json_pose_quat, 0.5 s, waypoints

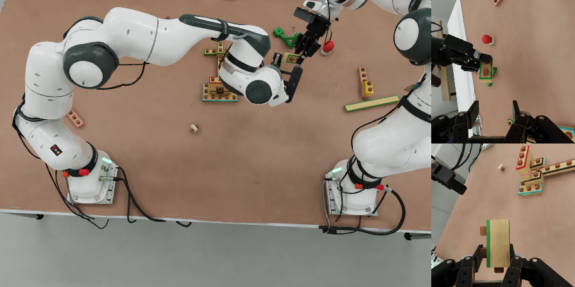R 430 -293 191, -59 42 -69, 81 26 -53, 44. L 339 -193 250, 70 -28 -66, -63 20 -75, 56. Camera -307 -3 1138, 36 2 -93, 5 -100 -1
{"right": {"position": [0.430, -0.293, 0.191], "rotation": [0.393, -0.605, -0.691, 0.040], "gripper": 0.044}, "left": {"position": [0.339, -0.193, 0.250], "rotation": [0.224, -0.528, 0.742, -0.348], "gripper": 0.056}}

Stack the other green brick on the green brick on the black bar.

{"right": {"position": [0.394, -0.240, 0.210], "rotation": [0.408, -0.628, -0.661, 0.053], "gripper": 0.003}, "left": {"position": [0.345, -0.204, 0.253], "rotation": [0.220, -0.522, 0.744, -0.354], "gripper": 0.055}}
